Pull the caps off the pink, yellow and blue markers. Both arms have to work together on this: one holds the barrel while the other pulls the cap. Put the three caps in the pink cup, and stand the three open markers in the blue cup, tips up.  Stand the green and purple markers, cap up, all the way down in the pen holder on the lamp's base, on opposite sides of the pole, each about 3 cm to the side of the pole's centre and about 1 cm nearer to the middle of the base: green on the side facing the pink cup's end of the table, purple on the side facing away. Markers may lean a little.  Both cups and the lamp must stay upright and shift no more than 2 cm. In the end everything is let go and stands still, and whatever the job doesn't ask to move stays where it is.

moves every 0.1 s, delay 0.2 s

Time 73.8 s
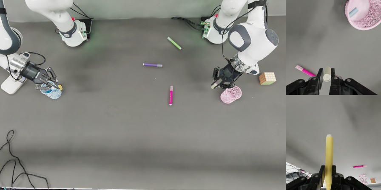C570 R381707341565571474538498592014e358596456 L592720343471595486555504417016e598599455

R461486505492512496490 L512495492498510498490
R459489505491514496490 L515496491498510498490
R458492506491516496490 L518497491499510498490
R456495506491517497490 L520497490499509498490
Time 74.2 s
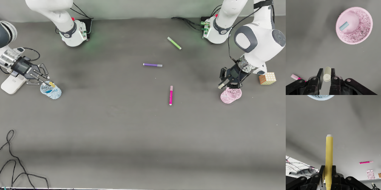C570 R370705344565567465548500588014e356596463 L602721343477596488555503417016e599599453

R453498508491519497490 L524498489499509498490
R454498508491519497490 L522498488499509498490
R458499507491518498490 L517498487499510499490e527494484
R466497505493514499490 L506498486499510501490e527494486
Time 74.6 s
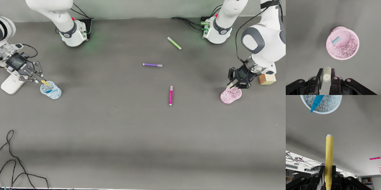C570 R359706347561562450563501578014e355596470 L617722344485598490556501417016e599598450

R472501503494512500490 L496503484498510503490
R476503500494510500490 L489508482498509505490
R478506499494509501490 L486510481497509506490
R479507499495507501490 L483511479497508506490
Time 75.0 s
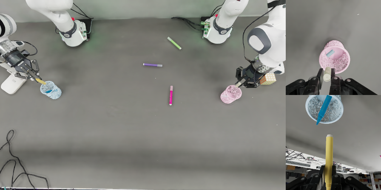C570 R353707350557559443570502571014e354597473 L625723345490599493555499417016e601598449

R479507498496506502490 L481510478497508506490
R480506497497506502490 L480509477496508506490
R480507496497506502490 L479507477496508506490
R480508496497506502490 L479506477495507506490
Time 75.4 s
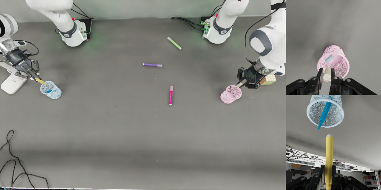C570 R351709351555556438573502568014e354597474 L628726345491599494555500416016e605597446

R480509496497506503490 L478505477496507506490
R481508495498505503490 L477503477495507506490
R483507494499504503490 L475501477495507506490
R484506494499503503490 L474499477495507507490
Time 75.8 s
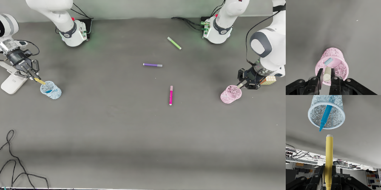C570 R349710352554554436575503566014e353597474 L630728345491599495555501416016e608597444

R484505493499503503490 L474498477495507506490
R484504493499503503490 L474498477495507506490
R485504493498503504490 L474498477495507506490
R486503493499502503490 L476498480496507507490
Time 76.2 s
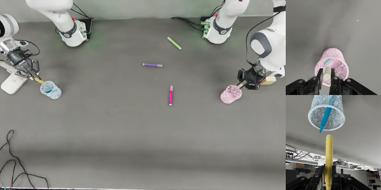C570 R348711352553554435576503565014e353597473 L630729345491599494554500416016e610597443

R490502494 L480498485498506507490
R494501495 L487500491499504506490
R497500496 L492502497500503504490
L496503501500502503490
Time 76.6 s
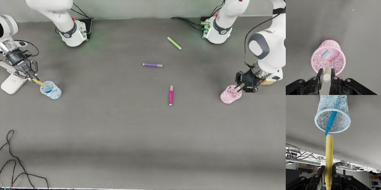C570 R345712351551555434577505563014e353597472 L625728340488599491551498414016e612597442

R502499500 L500502503
R503499500 L503501503
R503498501 L504499502
R503498501 L503499502
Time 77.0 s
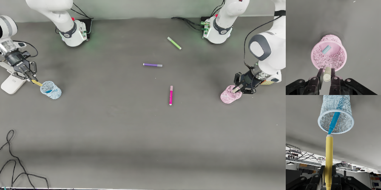C570 R344712350550556434577505563014e353597470 L623729339484598492548500412016e616596441

R502498501 L502499502
R502498501 L502499502
R501498501 L501499502
R501498501 L501499502
R501498501 L501500502
R501498501 L501499502
R501498501 L501500502
R501498501 L501500502
R501498501 L501500502
R501498501 L500500502
R501498501 L500500502
